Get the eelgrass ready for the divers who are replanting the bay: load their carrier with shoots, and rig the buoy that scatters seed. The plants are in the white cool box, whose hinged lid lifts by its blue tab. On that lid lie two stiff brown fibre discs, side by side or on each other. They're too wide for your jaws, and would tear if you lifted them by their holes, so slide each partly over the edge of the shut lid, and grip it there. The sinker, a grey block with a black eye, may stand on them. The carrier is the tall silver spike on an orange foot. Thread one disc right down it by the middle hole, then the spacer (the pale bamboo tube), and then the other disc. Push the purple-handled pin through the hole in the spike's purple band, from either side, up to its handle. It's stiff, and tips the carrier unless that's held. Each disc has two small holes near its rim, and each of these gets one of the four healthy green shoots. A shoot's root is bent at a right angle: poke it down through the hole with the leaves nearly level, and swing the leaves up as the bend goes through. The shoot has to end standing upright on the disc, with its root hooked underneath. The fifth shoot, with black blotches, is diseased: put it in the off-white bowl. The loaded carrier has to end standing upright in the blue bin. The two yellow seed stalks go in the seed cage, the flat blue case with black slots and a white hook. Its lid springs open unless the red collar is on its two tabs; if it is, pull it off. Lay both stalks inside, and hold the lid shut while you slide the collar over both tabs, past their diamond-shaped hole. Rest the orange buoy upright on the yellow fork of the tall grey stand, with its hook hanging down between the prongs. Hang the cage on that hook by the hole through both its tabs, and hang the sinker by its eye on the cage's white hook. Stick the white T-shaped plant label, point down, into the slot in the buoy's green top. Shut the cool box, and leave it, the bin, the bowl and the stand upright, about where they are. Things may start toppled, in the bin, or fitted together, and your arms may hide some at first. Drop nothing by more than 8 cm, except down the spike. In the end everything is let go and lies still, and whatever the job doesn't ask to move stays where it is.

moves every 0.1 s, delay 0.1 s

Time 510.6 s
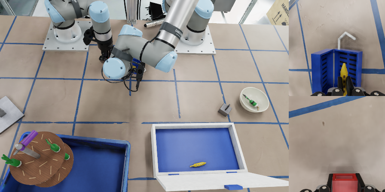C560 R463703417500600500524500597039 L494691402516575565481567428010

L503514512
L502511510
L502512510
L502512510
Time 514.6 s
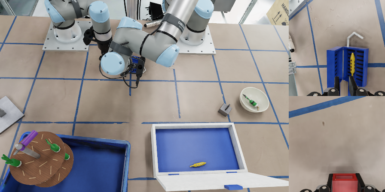C560 R463703417500600500524500597039 L494681400516574566482568429019

L500495500
L500497500
L500498500
hold
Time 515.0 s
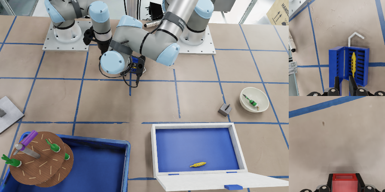C560 R463703417500600500524500597039 L494679400516574566482567429019

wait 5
L501502490498499501500
L506505463493496503500
L515509422485492505500
L531512374476488507500
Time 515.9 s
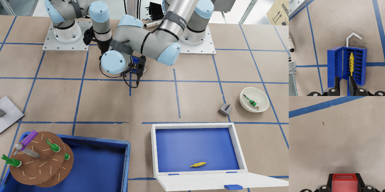C560 R463703417500600500524500597039 L494679397514576564481565427019

L529511388479489505500
L548509354472486505500
L540505389479489504500
L564501357472485503500
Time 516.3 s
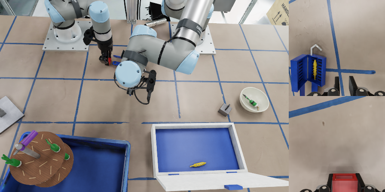C560 R463703417500600500524500597039 L501682368505587549486549414019

L553499390478489502500
L582493359471485501500
L567493392478488500500
L596486368472484498500
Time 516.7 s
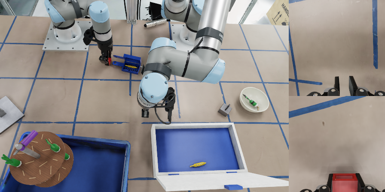C560 R463703417500600500524500597039 L514681338498595530495530405019

L577488401478488498500
L603481386474485496500
L581485415480488497500
L599479408478487496500
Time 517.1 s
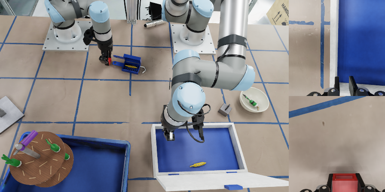C560 R463703417500600500524500597039 L534678310497600509506510401019

L575484434484490497500
L581481434483489496500
L570483448486491496500
L552488462490493497500
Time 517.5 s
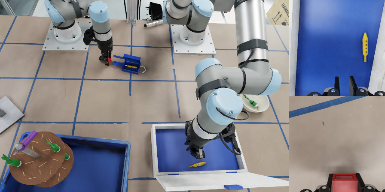C560 R463703417500600500524500597039 L554673291499600493516494401019

L534493476494496498500
L519497487497498499500
L510500494
L505501497
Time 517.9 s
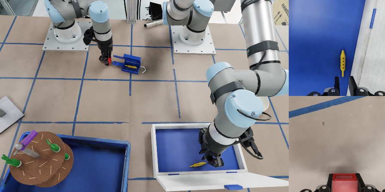C560 R463703417500600500524500597039 L564670284502599487520487403019

L503501499
L501502499
L501502500
hold
L501502500
L501502500
L501502500
L500502500
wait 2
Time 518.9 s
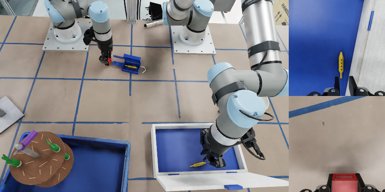C560 R463703417500600500524500597039 L565670284502599486520486403019

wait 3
L500506499
L500511498
L500517497
L501521497
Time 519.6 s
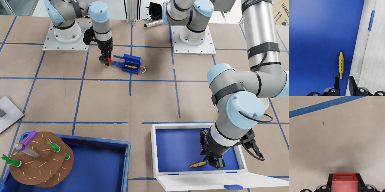C560 R463703417500600500524500597039 L565672283502599486520486403019

L501523497
L501524497
L501524497
L501525497
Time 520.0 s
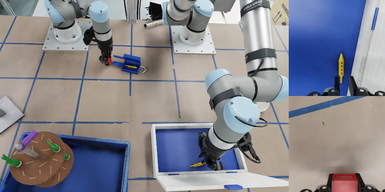C560 R463703417500600500524500597039 L565677282502599486520486403019

L501525497
L501525497
L501525497
L501525497
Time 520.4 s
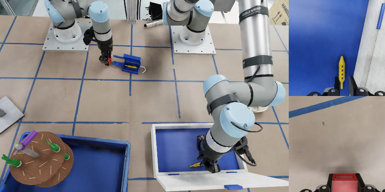C560 R463703417500600500524500597039 L565682282502599486520486403019

L501523497
L501521498
L501519498
L501517499
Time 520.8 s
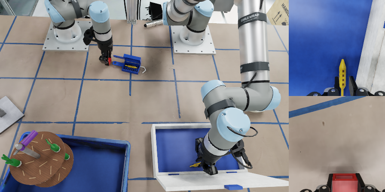C560 R463703417500600500524500597039 L565688281502599486520486403019

L501512499
L501508500
L500505500
L500503500
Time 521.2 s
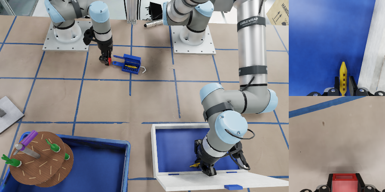C560 R463703417500600500524500597039 L565691280502599486520486403019

L500502500500499500481
L500501500500499500481
L500501500499500500481
hold
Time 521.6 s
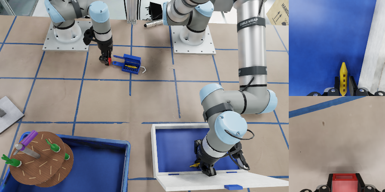C560 R463703417500600500524500597039 L565691280502599486520486403014

L500500501500500500491
L500501502500500500490
L500501502500500500490
L500501502500500500490
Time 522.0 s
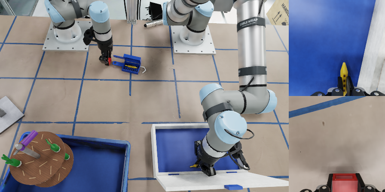C560 R463703417500600500524500597039 L565691280502599486520485403010

hold
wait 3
L500495502
L500490503
L500484504
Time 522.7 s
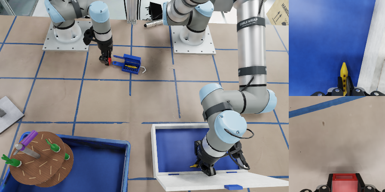C560 R463703417500600500524500597039 L565691280502599485520485403010

L499479504
L499476503
L499475503
L499475503
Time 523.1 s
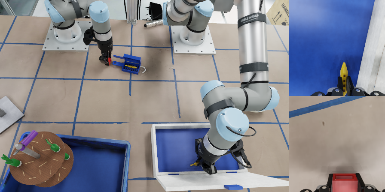C560 R463703417500600500524500597039 L565688281502599486520486403010

L499474503
L499474503
L499474503
L499474503
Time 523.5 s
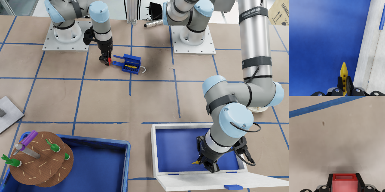C560 R463703417500600500524500597039 L565682282502599486520486403010

L499474503
L499474503
L499475503
L499475503
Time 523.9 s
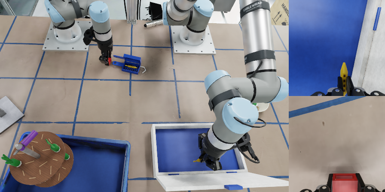C560 R463703417500600500524500597039 L565677283502599486520486403010

L499475503
L498474504
L498474504
L498474504
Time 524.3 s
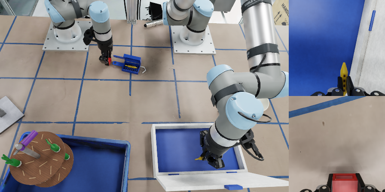C560 R463703417500600500524500597039 L565671283502599486520486403010

L499474503
L499480502
L499485502
L499491501
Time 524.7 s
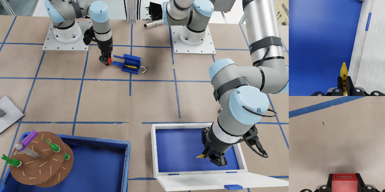C560 R463703417500600500524500597039 L565666284502599486520486403010

L499494501
L499496500
L499497500
L499497500
L499497500
L500497500
L500497500
L500498500
